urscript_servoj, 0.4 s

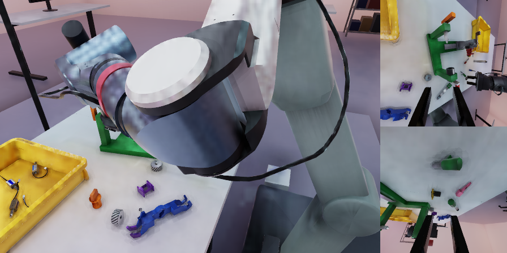R joints -57 -69 79 -125 -56 33 65, 196 -82 97, -2 55 -83, -99 -14 -7, 30. L joints -2 68 4 -128 84 58 57, 286 215 207, 25 -56 -79, 1 -82 58, 38. Camera -87 676 538, 33 -77 -54, -92 -39 -1
servoj([-0.9865, -1.2078, 1.3817, -2.1803, -0.9842, 0.5688, 1.1427]) # right
rq_move(86) # right
servoj([-0.0361, 1.1825, 0.0762, -2.2407, 1.4635, 1.0209, 0.9893]) # left
rq_move(44) # left

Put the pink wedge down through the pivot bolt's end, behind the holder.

servoj([-0.9692, -1.0537, 1.3417, -2.2620, -0.7961, 0.9893, 1.5544]) # right
rq_move(79) # right
servoj([-0.0377, 1.1837, 0.0740, -2.2387, 1.4631, 1.0237, 0.9874]) # left
rq_move(45) # left
